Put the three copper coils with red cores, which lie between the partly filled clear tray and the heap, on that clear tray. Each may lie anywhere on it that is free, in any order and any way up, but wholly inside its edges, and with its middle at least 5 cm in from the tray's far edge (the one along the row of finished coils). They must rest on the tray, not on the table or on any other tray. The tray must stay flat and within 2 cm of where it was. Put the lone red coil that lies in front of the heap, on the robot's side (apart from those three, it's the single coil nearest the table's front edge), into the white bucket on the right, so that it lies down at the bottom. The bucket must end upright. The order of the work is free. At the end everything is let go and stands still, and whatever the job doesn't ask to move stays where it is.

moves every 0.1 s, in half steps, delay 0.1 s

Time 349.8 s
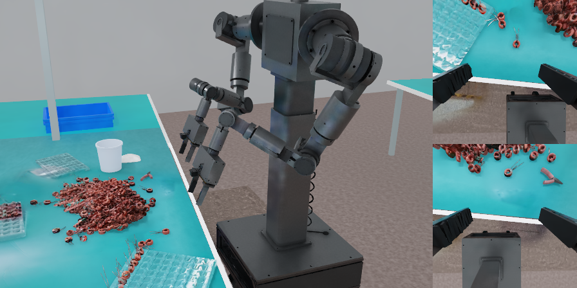C520 R466689721463592487466499594096e534650794 L483689623463592487466500594096e582657630 E500541

B522500500
B522500500
B522500500
B521500500
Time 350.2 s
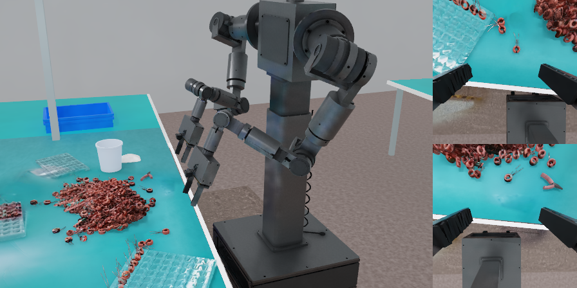C520 R461689720463592487466499594096e529650792 L479689621463592487466500594096e578657628 E500541

B521500500
B521500500
B521500500
B521500500
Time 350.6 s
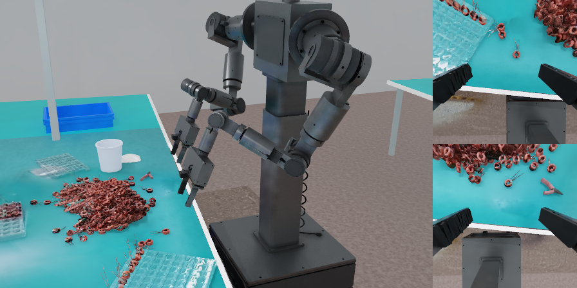C520 R457689718463592487466499594096e524650791 L474689619463592487466500594096e573657627 E500541

B521500500
B521500500
B521500500
B522500500
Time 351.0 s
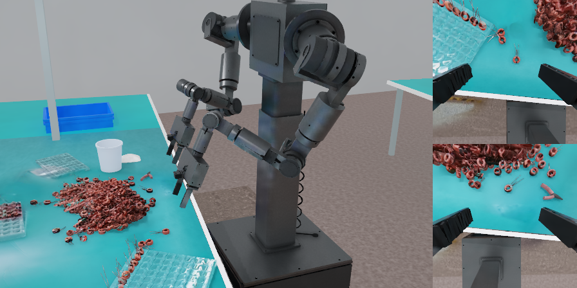C520 R452689716463592487466499594096e520650789 L469689618463592487466500594096e569657625 E500541

B522500500
B522500500
B521500500
B521500500
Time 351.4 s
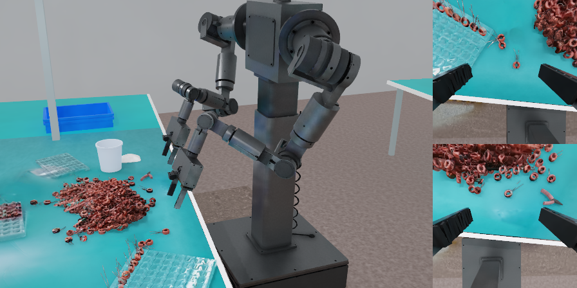C520 R448689715463592487466499594096e515650787 L465689616463592487466500594096e564657623 E500541

B521500500
B521500500
B521500500
B521500500
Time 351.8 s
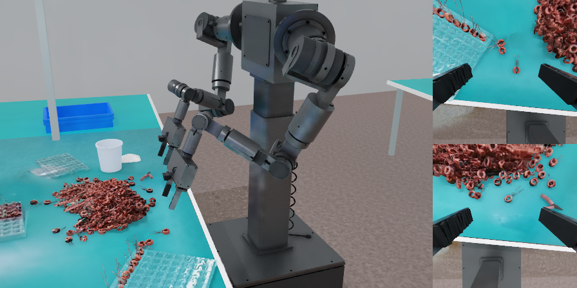C520 R443689713463592487466499594096e511650786 L460689614463592487466500594096e560657622 E500541

B516500500
B511500500
B507500500
hold
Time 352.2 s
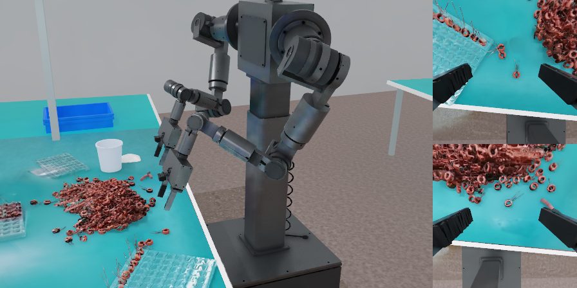C520 R440689712463592487466499594096e507650784 L457689613463592487466500594096e556657620 E500541

hold
hold
hold
L499520508502500490460
L501540515504500482460
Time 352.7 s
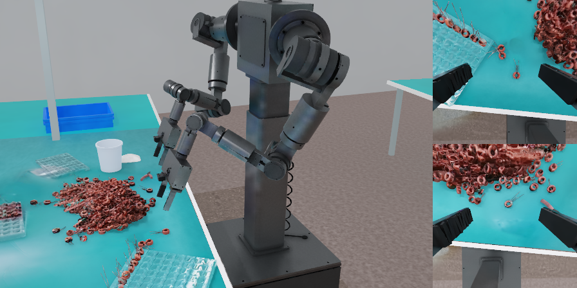C520 R439689711463592487466499594096e507650784 L456690613465593487466500594083e554656620 E500541

L499564525510502474472
L499586536513502464483e439482486
L498580533512502466495e437480481
L499574525509502469500
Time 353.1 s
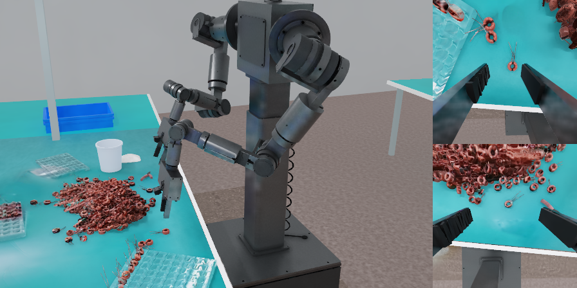C520 R439689711463592487466499594096e507650784 L457706620486599495467500595045e545653619 E500541

L498556523506502479500
L498538516504502489500
L499518508
hold
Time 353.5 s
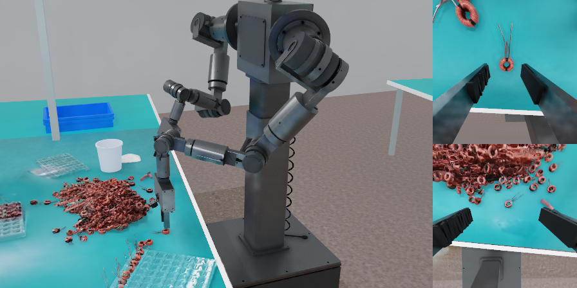C520 R439689711463592487466499594096e507650784 L457717624500600500469500595044e536650619 E500541

hold
hold
L502514501
L502528501
L502528501
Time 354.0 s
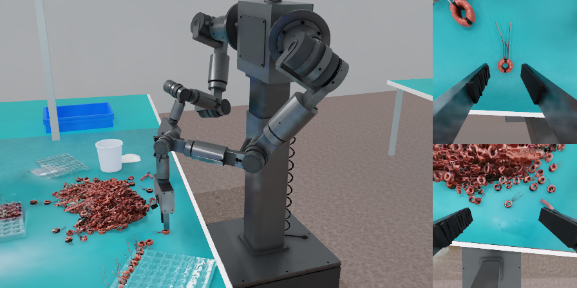C520 R439689711463592487466499594096e507650784 L457719624500600500469500595044e536650619 E500541

L502526501
L502520501
L502514501e502504484
L502506501e500502483
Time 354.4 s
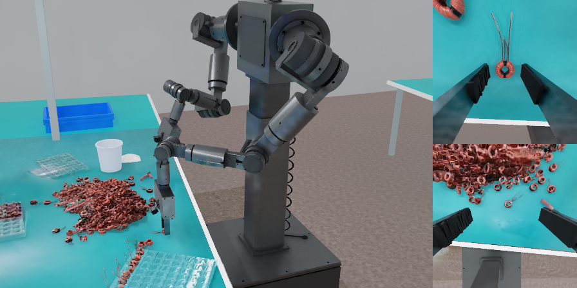C520 R439689711463592487466499594096e507650784 L457724625500600500469500595044e537650618 E500541

L501500496
hold
hold
L500500500500500500460
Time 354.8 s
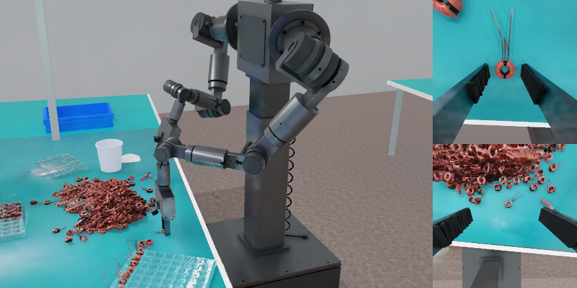C520 R439689711463592487466499594096e507650784 L457725625500600500469500595044e537651616 E500541

L500500500500500500460
L501500498500498500478
L500500500500498500478
L500500500500500500478
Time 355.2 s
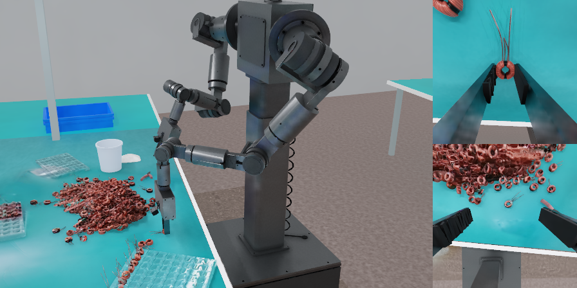C520 R439689711463592487466499594096e507650784 L457725625500600500468500595023e537651616 E500541

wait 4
L501476498
L501452496
L514446462
L528444429
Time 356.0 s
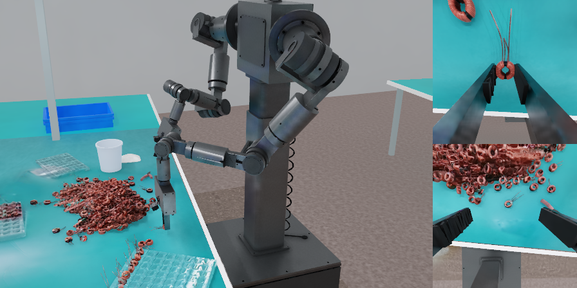C520 R439689712463592487466499594096e507650784 L458718623501600500468500595023e537651615 E500541

L539470406
L544494392
L547500389
L547500389
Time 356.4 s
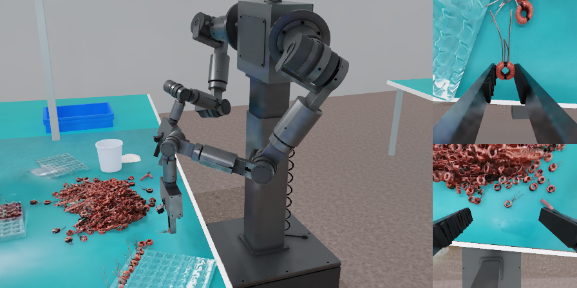C520 R439689712463592487466499594096e507650784 L466712602500600500469500595023e544655604 E500541

L546500391
L546498393
L540504404
L535510417
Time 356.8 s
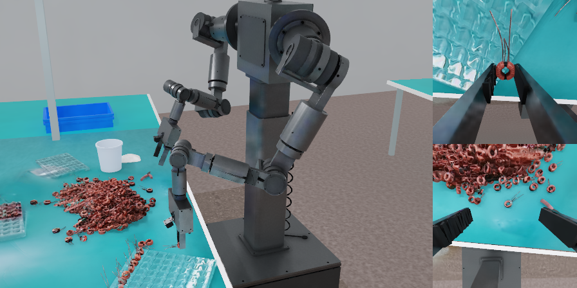C520 R439689712463592487466499594096e507650784 L476712579500600500469500595024e552658591 E500541

L525524443
L516536463
L509532482
L504526495
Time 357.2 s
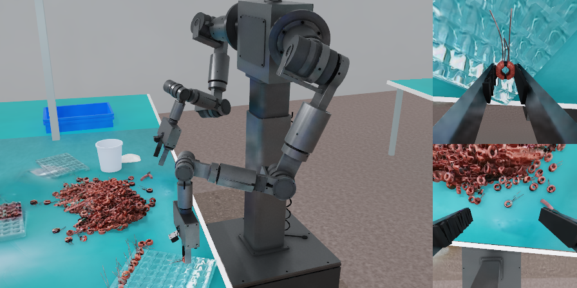C520 R439689712463592487466499594096e507650784 L481718567500600500468500595024e557658585 E500541

L503514499
hold
hold
hold
